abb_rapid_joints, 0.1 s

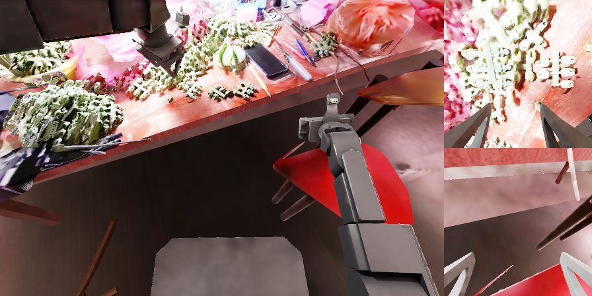R joints -6 9 -1 -87 1 0 35, 608 -289 -80, 84 -12 -53, -4 -98 17, 99. L joints 86 -30 -104 74 87 9 -70, 670 176 71, 12 2 -99, -60 -79 -9, 59. Torso joints 120. Base. Camera 217 27 428, 49 0 -87, -1 -100 0
T_ROB_R: MoveAbsJ [-5.8,9.3,-1.1,-86.7,0.7,-0.2,35.3], vmax, fine, tool0;
T_ROB_R: g_MoveTo 99.5;
T_ROB_L: MoveAbsJ [85.7,-29.8,-103.5,74.2,87.5,8.6,-69.6], vmax, fine, tool0;
T_ROB_L: g_MoveTo 58.6;
Set_torso [120.0];
Set_base [0.0,0.0,0.0];

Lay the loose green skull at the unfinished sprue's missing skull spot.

T_ROB_R: g_MoveTo 99.3;
T_ROB_L: MoveAbsJ [85.7,-30.7,-103.5,76.4,87.7,8.6,-69.7], vmax, fine, tool0;
T_ROB_L: g_MoveTo 50.5;
